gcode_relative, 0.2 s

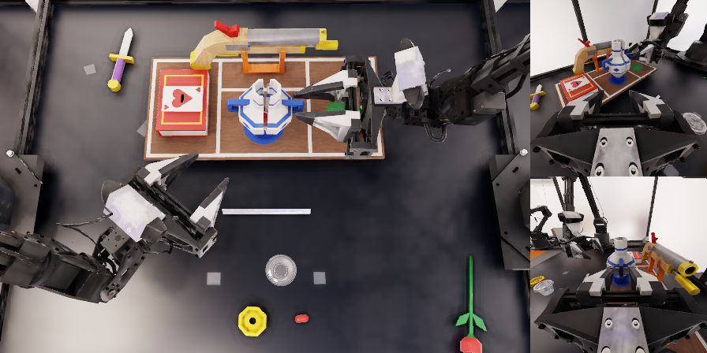R 148 -55 108, 0 100 3, 100 0 -1, 27. L 49 88 88, 75 -61 -24, -63 -78 -1, 57. Camera -131 -2 693, 27 1 -96, 0 -100 -1

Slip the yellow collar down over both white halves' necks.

T1 G91 G1 X-1.1 Y0.6 Z-1.3 A-0.3 B0.0 C0.1 S29.8
T2 G91 G1 X-35.0 Y-13.3 Z-1.1 A6.6 B6.1 C4.2 S60.2
